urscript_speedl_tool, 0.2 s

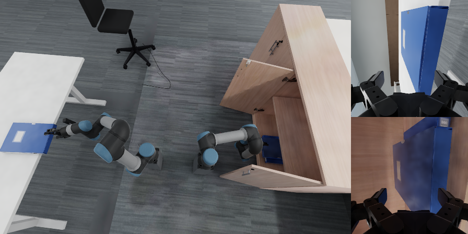R 968 1733 447, 91 40 -10, -40 92 4, 85. L -884 1101 358, -96 23 -18, 23 97 4, 85. Camera 1855, 0 91 42, 100 0 0

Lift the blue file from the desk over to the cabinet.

speedl(in_tool([0.000, 0.000, 0.000, 0.00, 0.00, 0.00]), a=5) # right
rq_move(0) # right
speedl(in_tool([0.000, 0.043, 0.045, 0.23, 0.03, -0.01]), a=5) # left
rq_move(0) # left
